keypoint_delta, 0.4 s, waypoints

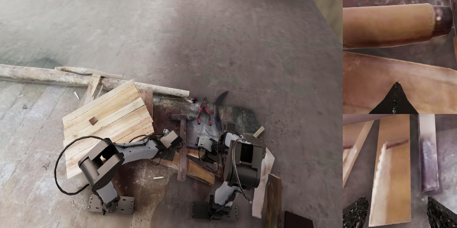R 176 963 399, -53 84 12, 24 1 97, 65. L -7 949 398, 12 93 34, 95 -1 -30, 0. Camera 977, 2 83 55, 100 -2 0

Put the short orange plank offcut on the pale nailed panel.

R498500497499500496501500505 L496506498495502495495502495
